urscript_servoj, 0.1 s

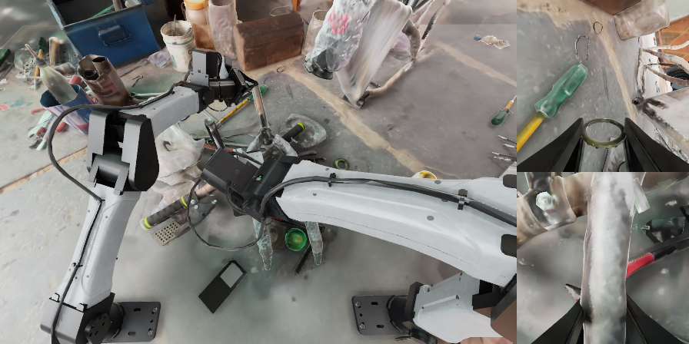R joints 58 108 75 -41 18 44, 256 5 65, 40 6 -91, 19 -98 2, 29. L joints -18 155 131 -4 32 -53, 636 8 76, 55 -73 -41, -5 -52 85, 37. Camera 56 0 551, 48 -2 -88, -2 -100 1
servoj([1.0171, 1.8764, 1.3049, -0.7198, 0.3096, 0.7760]) # right
rq_move(180) # right
servoj([-0.3131, 2.7105, 2.2817, -0.0696, 0.5505, -0.9323]) # left
rq_move(159) # left

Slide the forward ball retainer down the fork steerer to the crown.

rq_move(205) # right
servoj([-0.3153, 2.6817, 2.2779, -0.0729, 0.5581, -0.9300]) # left
rq_move(185) # left
